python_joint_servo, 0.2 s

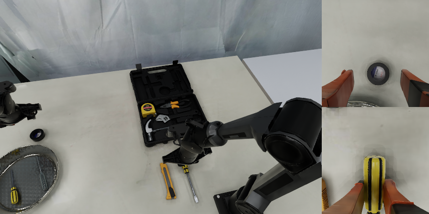R joints 38 91 -28 -13 27 50, 185 -172 24, 14 0 -99, 0 -100 0, 23. L joints 9 104 -66 9 30 -13, 415 358 121, 42 9 -90, 19 -98 -1, 61. Camera -92 -15 717, 60 -15 -78, -21 -98 2
right.servo_j([0.656, 1.585, -0.492, -0.221, 0.464, 0.879])
right.gripper.move(0.023)
left.servo_j([0.149, 1.821, -1.155, 0.164, 0.529, -0.221])
left.gripper.move(0.061)

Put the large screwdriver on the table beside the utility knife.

right.servo_j([0.663, 1.593, -0.498, -0.227, 0.475, 0.890])
right.gripper.move(0.038)
left.gripper.move(0.062)
